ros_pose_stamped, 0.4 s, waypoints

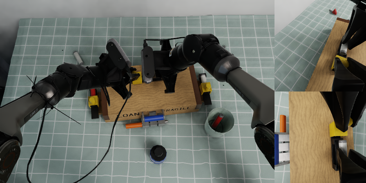R 364 -27 109, 17 45 -88, 97 11 24, 11. L 358 31 116, 37 -68 -64, -87 -48 0, 15. Camera 3 0 849, 38 3 -93, 0 -100 -3
right_pose: {position: {x: 0.3640, y: -0.0270, z: 0.1092}, orientation: {x: -0.627, y: -0.739, z: -0.233, w: 0.085}}
right_gripper: {position: 0.0114}
left_pose: {position: {x: 0.3578, y: 0.0313, z: 0.1158}, orientation: {x: 0.780, y: -0.459, z: 0.367, w: 0.217}}
left_gripper: {position: 0.0149}

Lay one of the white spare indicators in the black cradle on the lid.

right_pose: {position: {x: 0.3615, y: -0.0281, z: 0.0996}, orientation: {x: -0.629, y: -0.738, z: -0.229, w: 0.086}}
right_gripper: {position: 0.0000}
left_pose: {position: {x: 0.3578, y: 0.0311, z: 0.1159}, orientation: {x: 0.779, y: -0.460, z: 0.367, w: 0.217}}
left_gripper: {position: 0.0000}
